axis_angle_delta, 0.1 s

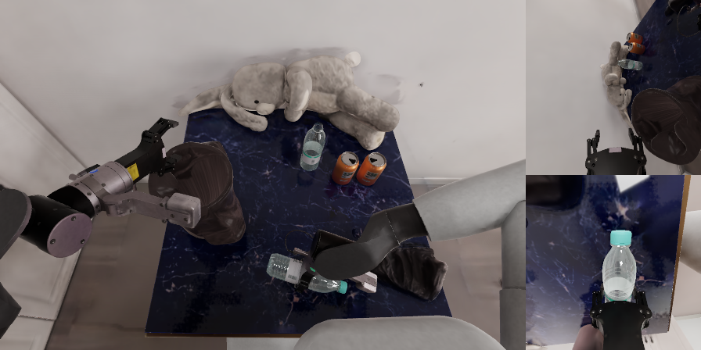R 270 -37 36, 4 11 -99, -92 40 0, 62. L 475 233 386, 79 -46 -41, -40 13 -91, 70. Camera 113 86 823, 52 -5 -85, -10 -100 0

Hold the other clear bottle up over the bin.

right rotation: 0.10 0.99 0.04 0.1; gripper: 2.1
left position: 0.0 0.0 0.0; gripper: 7.1
